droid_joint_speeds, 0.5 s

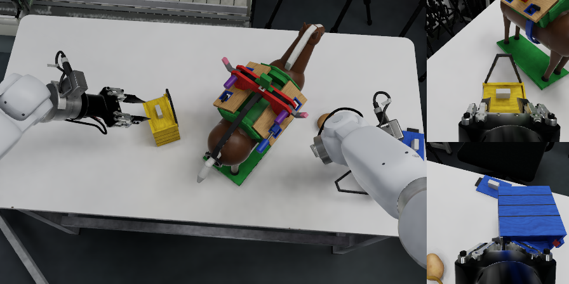R joints 71 68 -143 94 -143 17 40, 530 -416 85, 19 -45 -87, -95 -31 -4, 4. L joints -53 -45 107 -79 -83 8 42, 612 146 142, 27 -66 -70, -93 -38 -1, 46. Camera 184 -41 1081, 35 1 -94, 4 -100 0

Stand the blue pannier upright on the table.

[0.07, -0.38, 0.06, -0.34, 0.25, -0.48, 0.20, 1.00, 0.00, 0.00, 0.00, 0.00, 0.00, 0.00, 0.00, 0.46]
